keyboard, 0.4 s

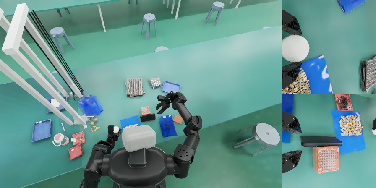R 160 1251 598, -49 85 -18, -20 9 98, 40. L -243 1321 443, 1 69 72, 100 -3 1, 63. Camera 1375, 0 84 54, 100 0 0

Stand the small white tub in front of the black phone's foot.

L> d130 r1 w44 i1 e2 l9 x41
